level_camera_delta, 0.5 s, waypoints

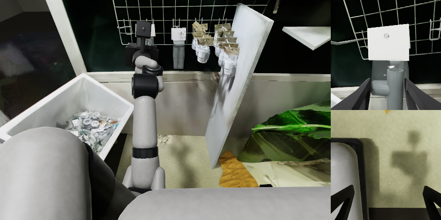R 364 732 128, 9 99 14, 100 -9 2, 89. L -89 261 571, -10 4 99, 98 18 9, 44. Base. Camera 1012, -2 72 70, 100 2 0

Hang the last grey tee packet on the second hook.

R500500500500500500500 L501503507500500500456 B500500500
